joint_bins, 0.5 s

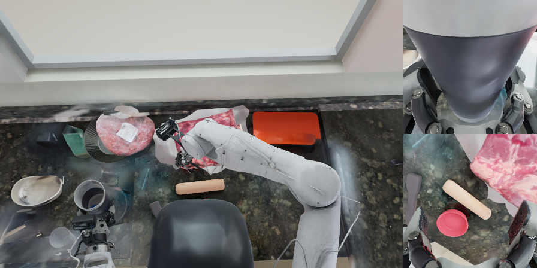R joints 22 -76 -17 -79 19 18 64, 486 16 192, 20 22 -96, 70 -71 -1, 115. L joints 125 -80 -94 -118 76 8 12, 359 332 108, 99 12 -4, 12 -99 0, 97. Camera 41 -13 1262, 44 -2 -90, -4 -100 0

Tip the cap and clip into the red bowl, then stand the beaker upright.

130 134 129 127 126 119 127 244 134 141 117 106 116 114 110 118
